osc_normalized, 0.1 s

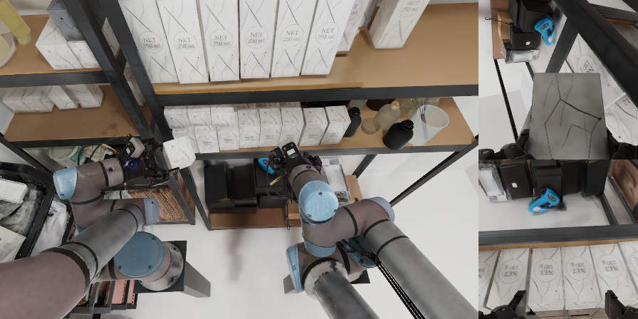R 288 -140 151, 79 1 -62, 4 100 6, 87. L 299 238 143, 49 -74 -45, 85 32 41, 78. Camera -147 26 876, 50 0 -86, -4 -100 -2

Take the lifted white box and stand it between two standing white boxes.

[0.081, -0.140, -0.046, -0.005, 0.054, -0.022, -1.00, 0.057, 0.166, -0.010, -0.089, 0.073, 0.188, -0.37]
